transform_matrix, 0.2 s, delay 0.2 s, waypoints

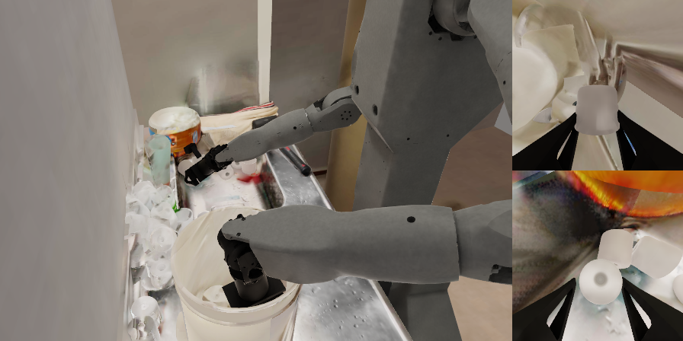R 601 -374 36, 52 -50 -69, -69 -72 0, 71. L 466 394 236, -18 -1 -98, -95 -25 18, 49. Base. Camera 546 842 909, -12 -81 -58, -99 15 0
right matrix: 0.499 -0.692 0.521 0.601 -0.482 -0.722 -0.496 -0.374 0.720 -0.003 -0.694 0.036; gripper: 0.071
left matrix: 0.248 -0.951 -0.183 0.466 -0.968 -0.251 -0.008 0.394 -0.038 0.179 -0.983 0.236; gripper: 0.049
base: 0.000 0.000 0.000

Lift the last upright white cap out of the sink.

right matrix: 0.497 -0.694 0.520 0.603 -0.484 -0.720 -0.498 -0.375 0.720 -0.004 -0.694 0.037; gripper: 0.008
left matrix: 0.247 -0.951 -0.183 0.469 -0.968 -0.250 -0.008 0.395 -0.038 0.179 -0.983 0.236; gripper: 0.064
base: 0.000 0.000 0.001
